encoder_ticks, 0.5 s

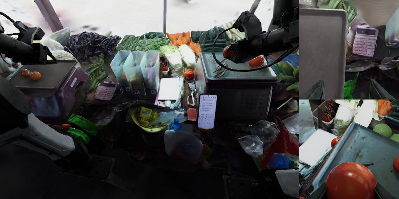R joints 9 82 79 -39 -13 -20, 396 -206 372, 68 34 -65, 53 -84 11, 39. L joints 43 86 92 -65 21 31, 306 507 374, 60 6 -80, 9 -100 -1, 50. Camera -77 3 651, 62 16 -77, 16 -98 -7
2153,2978,2944,1609,1895,1824,39,2533,3027,3099,1310,2287,2403,50

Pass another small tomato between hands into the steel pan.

2093,3106,3114,1450,2041,2037,36,2580,3241,3280,1281,2042,2495,50
